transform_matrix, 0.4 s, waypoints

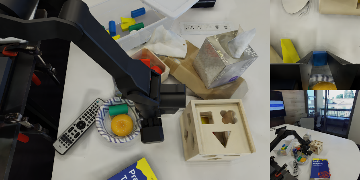R 468 -76 19, 23 0 -97, 1 -100 0, 26. Camera 395 -276 614, 3 45 -89, 100 -7 0
matrix: 0.974 0.009 0.227 0.468 0.010 -1.000 -0.002 -0.076 0.227 0.004 -0.974 0.019; gripper: 0.026

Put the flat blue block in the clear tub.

matrix: 0.951 0.009 0.310 0.486 0.011 -1.000 -0.004 -0.065 0.310 0.007 -0.951 0.024; gripper: 0.020
